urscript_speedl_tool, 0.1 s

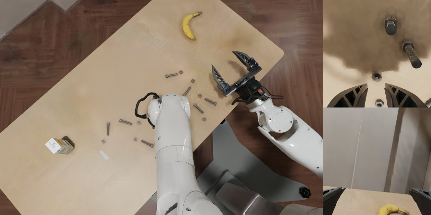R 206 710 323, -62 -11 78, 78 -16 60, 79. L -42 847 154, -21 97 8, 14 11 -98, 20. Camera 892, -1 97 23, 100 1 0

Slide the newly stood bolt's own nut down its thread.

speedl(in_tool([0.000, 0.000, 0.000, 0.00, 0.00, 0.00]), a=5) # right
rq_move(0) # right
speedl(in_tool([0.013, -0.006, 0.026, -0.17, -0.06, 0.43]), a=5) # left
rq_move(187) # left
